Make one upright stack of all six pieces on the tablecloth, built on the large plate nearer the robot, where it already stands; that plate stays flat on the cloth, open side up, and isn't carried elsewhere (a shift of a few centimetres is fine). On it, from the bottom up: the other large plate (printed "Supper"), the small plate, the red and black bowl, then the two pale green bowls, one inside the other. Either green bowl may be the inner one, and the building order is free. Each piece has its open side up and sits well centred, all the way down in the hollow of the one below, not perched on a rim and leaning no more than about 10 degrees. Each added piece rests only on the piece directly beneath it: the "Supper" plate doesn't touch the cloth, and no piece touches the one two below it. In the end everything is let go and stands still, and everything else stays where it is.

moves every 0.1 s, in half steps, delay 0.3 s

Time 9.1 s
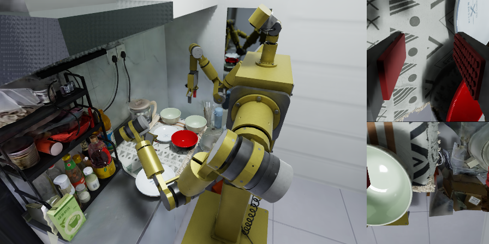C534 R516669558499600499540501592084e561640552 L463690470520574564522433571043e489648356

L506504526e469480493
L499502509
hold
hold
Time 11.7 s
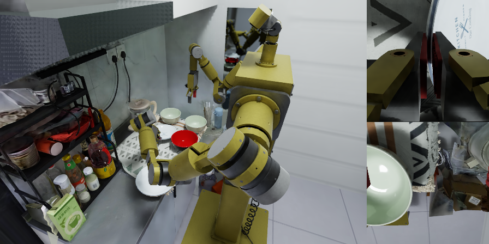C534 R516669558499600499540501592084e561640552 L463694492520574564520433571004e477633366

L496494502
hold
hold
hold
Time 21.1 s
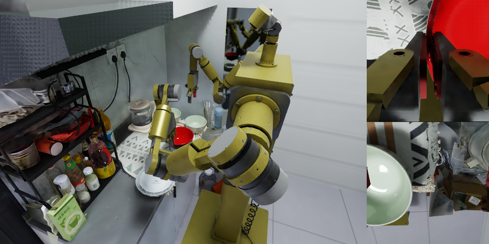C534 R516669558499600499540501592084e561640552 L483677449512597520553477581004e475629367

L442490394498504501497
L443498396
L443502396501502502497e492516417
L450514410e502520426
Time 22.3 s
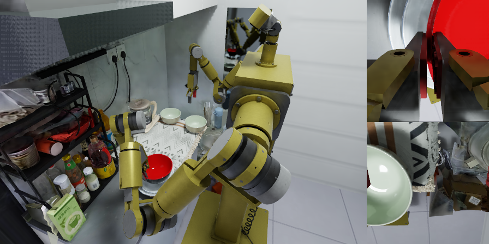C534 R516669558499600499540501592084e561640552 L456682399513597520560477577004e469636325

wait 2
L500510496498498501497
L501520491
L500520494
L501516497
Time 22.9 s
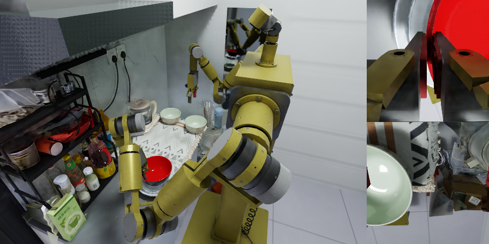C534 R516669558499600499540501592084e561640552 L456683399512597519559477578004e470637323

L502506499501500502514
L500500500501500502512
L500500500500500500511
hold
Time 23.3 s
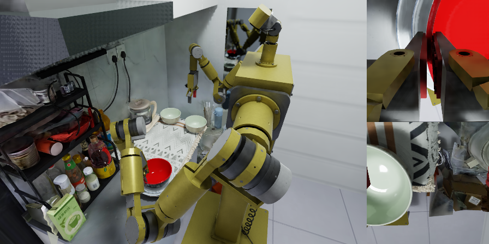C534 R516669558499600499540501592084e561640552 L456687398512597519559477578004e471638322

hold
hold
R507502495494504496496 L496478495
R514506492491510493500 L494458491
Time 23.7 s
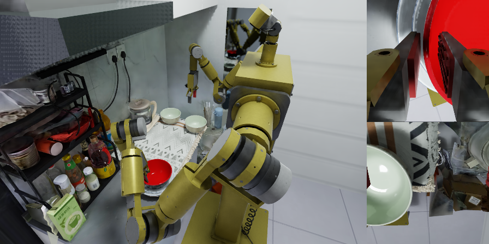C534 R516669558499600499540501592084e561640552 L456686398512597520559477578015e470638321

R526510483482518488489 L489450483
R536514477474524483491e503500501 L482448473
R539516473470528480487e508502503 L463460442500500500517
R543516474469530478492 L450472414500500500517
R538516476473526481489 L442474399500498500527
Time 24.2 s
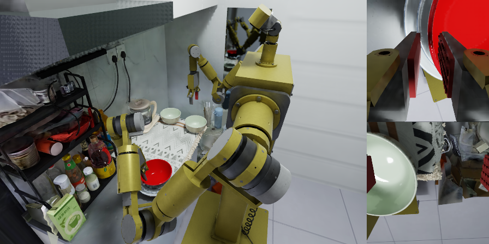C534 R521671554508599485551509585072e561640550 L455677394512597519559478578015e468634319

R530514479476522484494 L439476391501498502517
R520508485485514489500e519504516 L446480403501498502522
R510504492491508495500e523502525 L452482414498498501513e504482457
R507502501 L469488446498498501512e502490478
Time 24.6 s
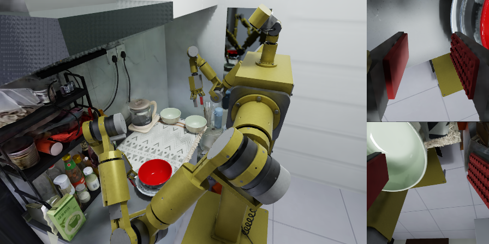C534 R530675550517591463569516571059e562641550 L443671373512597520560477577044e467629308

L483494474500498500505
L493498488
Re509500511 L498498496
Re509500511
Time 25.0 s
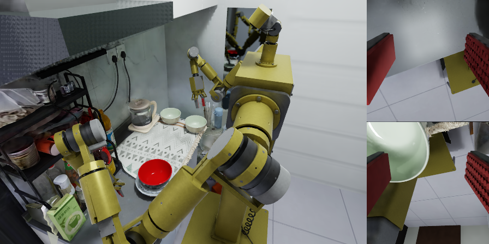C534 R531675548518589458572517567059e565641552 L436669361512598519559478578059e467626300

hold
hold
hold
hold
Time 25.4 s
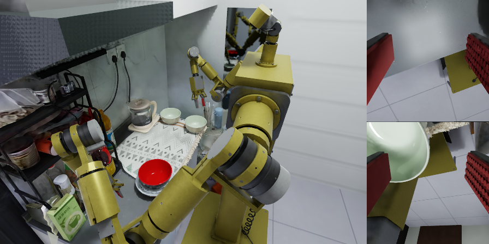C534 R531675549518589458572517567059e565641553 L436669360512598519559478578059e467625299

R503518492500498500486
R506536483503498501486
R509544479502500499476
R511546478500500500489e546522512
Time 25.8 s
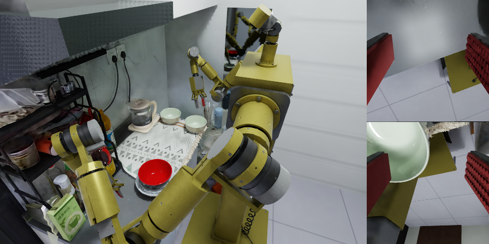C534 R531676548518589458572517567055e567642553 L436669360512598519559478578059e467625299

R510540481500500500487e547516520
R512536487
R510530487500500500493
R508526488
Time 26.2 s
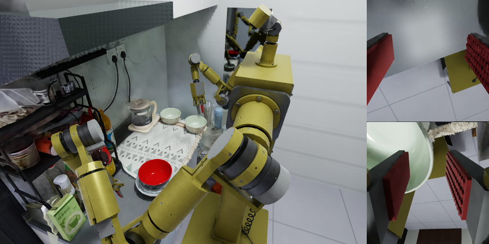C534 R533685544517590459572517567029e573647553 L436669360512598519559478578059e467625299

R504514494499500498475e515502511
R501504497499500498478e508496514
R501500502500500500489
hold
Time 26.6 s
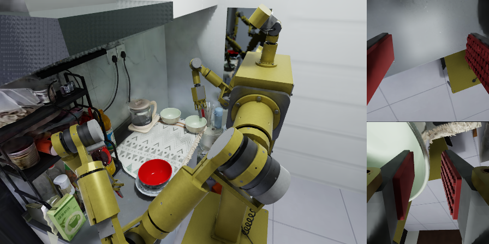C534 R534690541518589459572517567011e578649553 L436669360512598519559478578059e467625299

hold
hold
R498484496
R498468494
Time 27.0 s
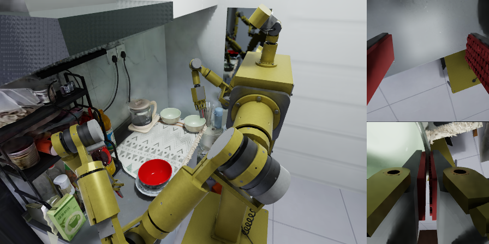C534 R534691541518589459572517567002e578649554 L436669360512598519559478578059e467625299

R491456489
R486452482e479480517
R481442473e473474519
R479434470
R481450473
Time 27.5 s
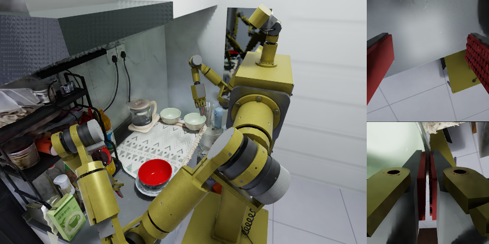C534 R533682538518589458572517567002e573646554 L436669360512598519559478578059e467625299

R486466482e487476522
R492482490e503482529
hold
hold
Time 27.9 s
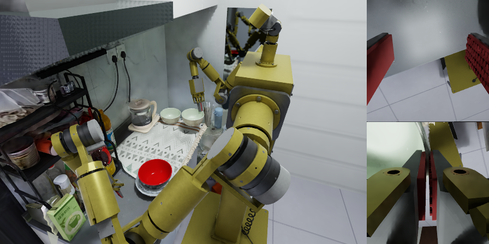C534 R529671532518589459572517567002e568642555 L436669360512598519559478578059e467625299

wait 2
R494498485
R488494470
R476490441500504500498e486494497
R465486415500508500498e479492491
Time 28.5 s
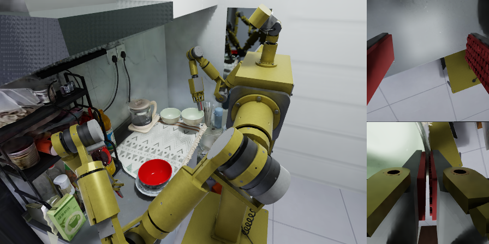C534 R529671532518589459573516567002e567640557 L436669360512598519559478578059e467625299

R463482403501508502498
R459480394501508502498
R457480390500508500498
R457480390500508500498e453486454
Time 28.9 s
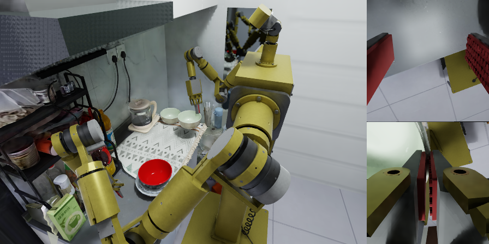C534 R522668515516590459576516563002e562639553 L436669360512598519559478578059e467625299

R457480388499506503498e457482457
R457484390501506502498
R457486390500508500498
R457488390500508500498
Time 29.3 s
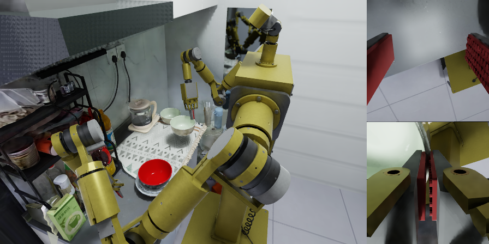C534 R512663491512590457581516557002e552638541 L436669360512598519559478578059e467625299

R459492387500508500498
R459494387500508500498e463464468
R457496390500508500498e462456476
R458500396503508501498
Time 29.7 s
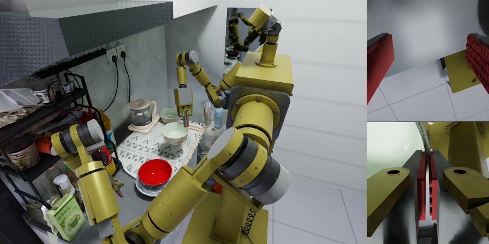C534 R502661467509590457585516551002e544633529 L436669360512598519559478578059e467625299

R458500392503508501498
R457500388500508500498e468452448
R462508395500510500498e467442472
R462518407503510501498
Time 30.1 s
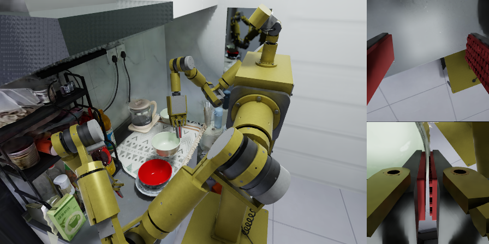C534 R493661443505590457588516545002e536625520 L436669360512598519559478578059e467625299

R474538437
R486554465
R494550485
R499542498
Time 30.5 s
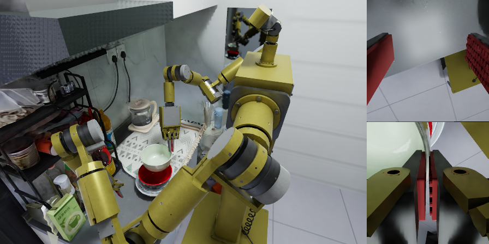C534 R485665422502590457590517540002e531616513 L436669360512598519559478578059e467625299

R500520500
R501506502
R500500500
hold
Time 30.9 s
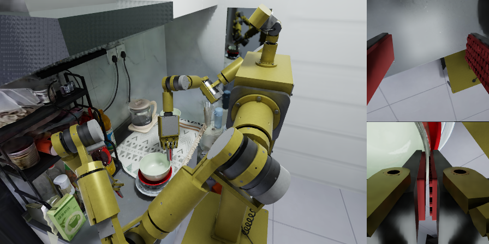C534 R485674421503590457590516540002e531615512 L436669360512598519559478578059e467625299

hold
R496514495
R494526490499502498498
R497526493
R497524499
R499520498
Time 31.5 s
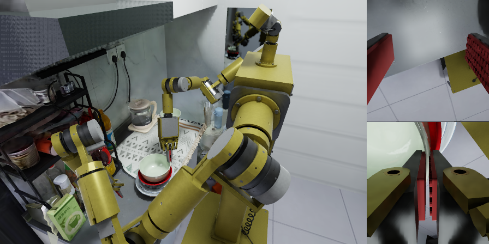C534 R483676420502590457591516539002e531616512 L436669360512598519559478578059e467625299

R502516499
R500508500500500500514
R500502500500500500513
R500500500500500500511
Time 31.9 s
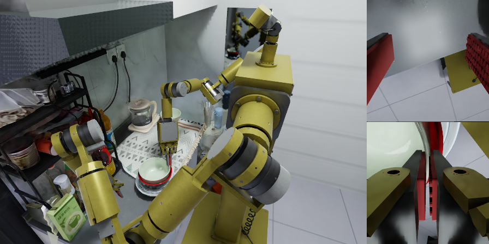C534 R483680419503590457591516539002e531617511 L436669360512598519559478578059e467625299

hold
hold
hold
R499480509
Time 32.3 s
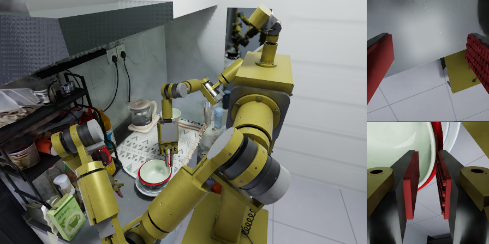C534 R483680419503590457591516539014e531617512 L436669360512598519559478578059e467625299

R499462518
R500460537
R501464551e506510530
R503482581500502500506e517528552
R506496605498504501506
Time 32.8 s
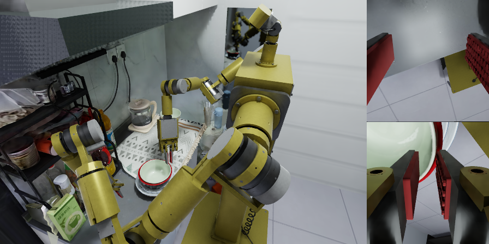C534 R484674423503590456590516539014e532617515 L436669360512598519559478578059e467625299

R508502620500504500509
R509506624500502500506
R509506624500502500508e538530573
R509506624500504500506e541528563
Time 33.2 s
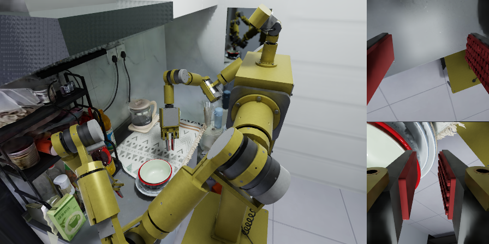C534 R485671444502590456591517538019e535621528 L436669360512598519559478578059e467625299

R510504619500504500509
R509504624500504500507
R509504624500502500509
R509504624499504498506
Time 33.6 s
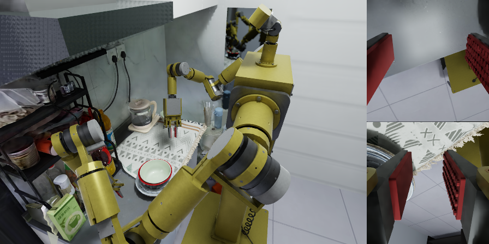C534 R487672470501590456591517537027e544625545 L436669360512598519559478578059e467625299

R510506625501504497508
R507504624500504500506e540500546
R508504626500504500508e539498543
R511504623500504500506
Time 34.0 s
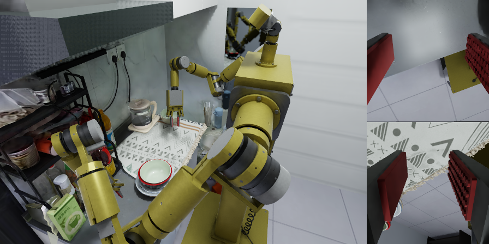C534 R489673496501590455592517536035e552625559 L436669360512598519559478578059e467625299

R510502621500504500509
R511504623500504500506
R509502624500504500508
R509502624501504497506
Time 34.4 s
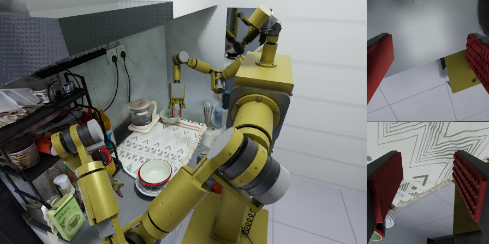C534 R491674523500589455592517534042e560623569 L436669360512598519559478578059e467625299

R508502622500504500509
R510502621500504500507e504468520
R510502599501504497507e496470510
R504500574
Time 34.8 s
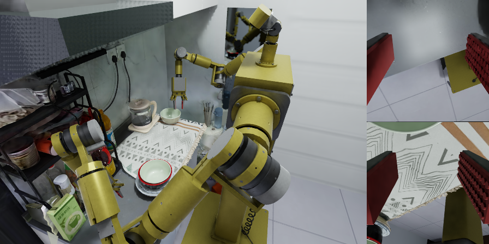C534 R493675550500589455593517533050e564616576 L436669360512598519559478578059e467625299

R501498545
R500498517
R502500510
R502500510
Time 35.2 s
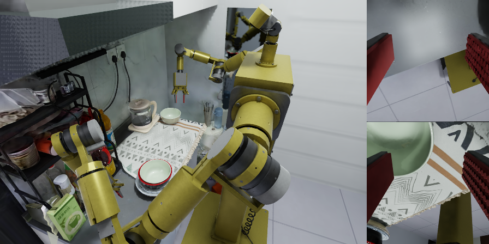C534 R495675566499589455594516531055e564611579 L436669360512598519559478578059e467625299

R500500506
hold
hold
hold
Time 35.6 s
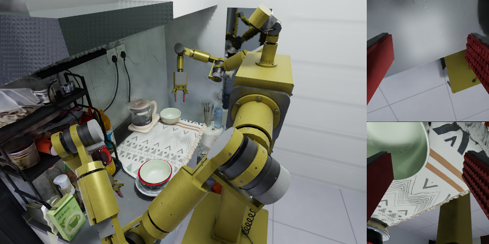C534 R495675568499589455594516531055e564609579 L436669360512598519559478578059e467625299

R500518494498500501490
R497534488498500501490
R500544483500500500478
R499548481500500500487
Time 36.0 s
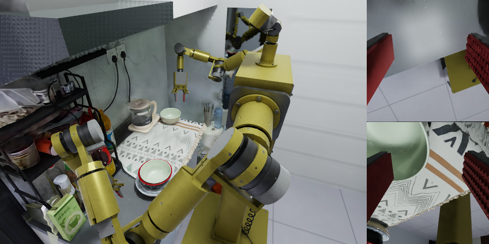C534 R494676568498589455594517531054e564610579 L436669360512598519559478578059e467625299

R501542482500500500487
R501534482
R502530484500500500493
R501528487499500498495
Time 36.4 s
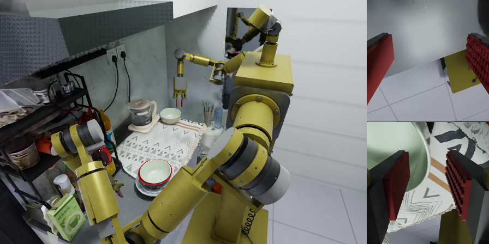C534 R494685565498589455594517530029e565615578 L436669360512598519559478578059e467625299

R501516493499500498475
R501502497500500500478
R500500500500500500489
hold
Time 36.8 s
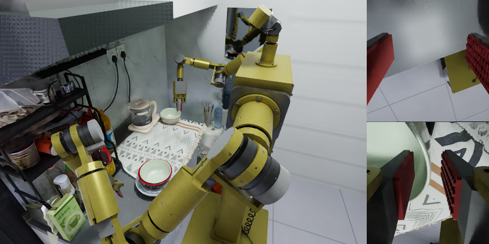C534 R494690562499589455594517530011e566618577 L436669360512598519559478578059e467625299

hold
hold
R499484498
R500466496
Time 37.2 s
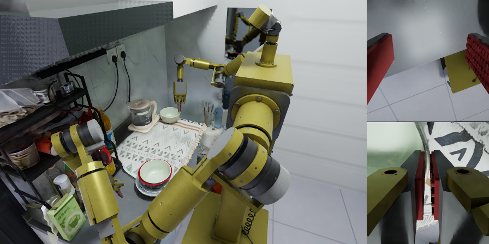C534 R494691562499589455594517531004e566618577 L436669360512598519559478578059e467625299

R497456486
R494452481
R492444469
R491434461
